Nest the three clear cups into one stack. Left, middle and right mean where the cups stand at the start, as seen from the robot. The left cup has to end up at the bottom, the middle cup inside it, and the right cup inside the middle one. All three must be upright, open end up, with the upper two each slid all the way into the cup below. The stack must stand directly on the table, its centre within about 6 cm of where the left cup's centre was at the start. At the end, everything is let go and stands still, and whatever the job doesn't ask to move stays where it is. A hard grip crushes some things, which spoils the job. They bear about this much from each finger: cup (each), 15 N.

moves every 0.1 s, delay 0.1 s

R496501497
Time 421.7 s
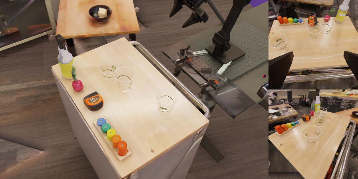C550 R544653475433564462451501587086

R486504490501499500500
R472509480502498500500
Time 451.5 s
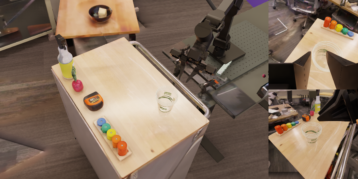C550 R548676415454562436414490551025

R502496505
hold
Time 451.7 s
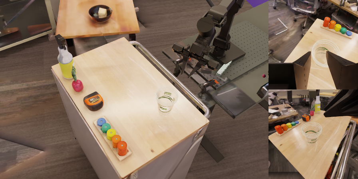C550 R549675416454562436414490551025

hold
hold
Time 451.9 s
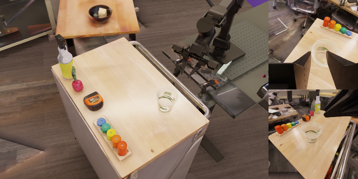C550 R549675416455562436414490551025

hold
hold
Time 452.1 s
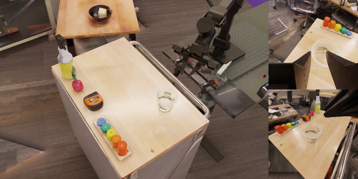C550 R549675416455562436414490551025

hold
hold
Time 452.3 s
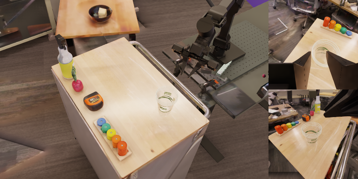C550 R549675416455562436414490551025

hold
hold
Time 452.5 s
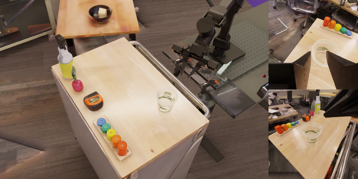C550 R549675416455562436414490551025

hold
hold
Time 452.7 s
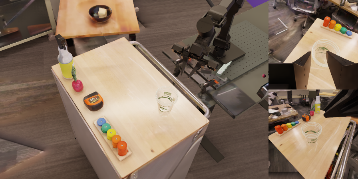C550 R549675416455562436414490551025

hold
hold
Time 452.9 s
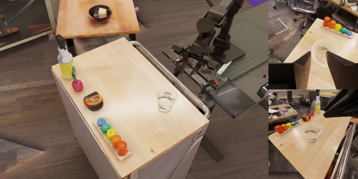C550 R549675416455562436414490551025

done
